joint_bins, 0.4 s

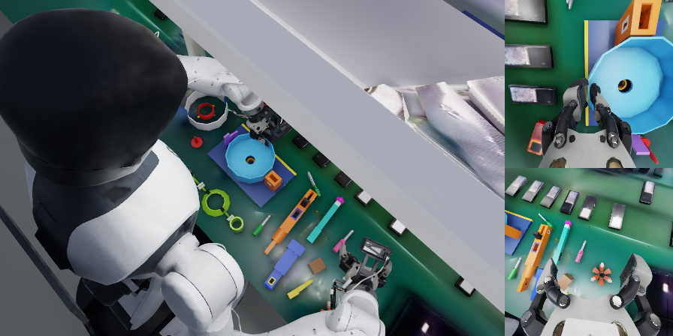R joints -106 -63 137 -113 -33 -44 65, 350 -460 164, 75 28 -60, 34 -94 0, 120. L joints 23 -67 -12 -76 35 -39 -47, 433 -5 73, -1 -50 -87, -100 1 1, 3. Camera 54 -318 1131, 24 25 -94, 71 -70 0

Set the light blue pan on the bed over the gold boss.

128 128 128 128 128 128 128 255 128 126 130 131 132 127 132 0
